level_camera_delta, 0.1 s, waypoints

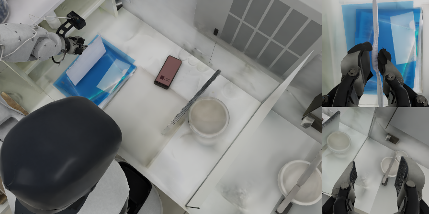R 236 631 -54, 39 37 84, 91 -30 -29, 61. L -321 995 599, 36 82 45, 78 0 -63, 8. Camera 1200, 0 95 32, 100 0 0

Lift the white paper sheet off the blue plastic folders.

R471481474499500500498 L496471508500499499492
